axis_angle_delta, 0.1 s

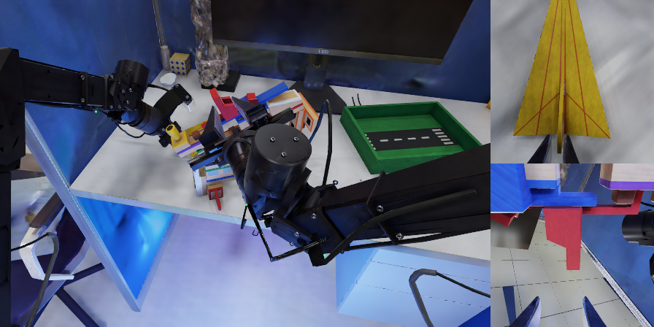R 352 31 256, 94 32 9, -26 88 -40, 33. L 528 154 49, 46 -48 -75, -80 -59 -11, 11. Camera -57 8 536, 71 -2 -71, 0 -100 3

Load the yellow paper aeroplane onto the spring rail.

right position: 0.0 0.0 0.0; rotation: 0.05 0.99 -0.13 0.1; gripper: 3.4
left position: 0.6 -0.8 -1.1; rotation: 0.69 0.19 -0.70 0.6; gripper: 1.1
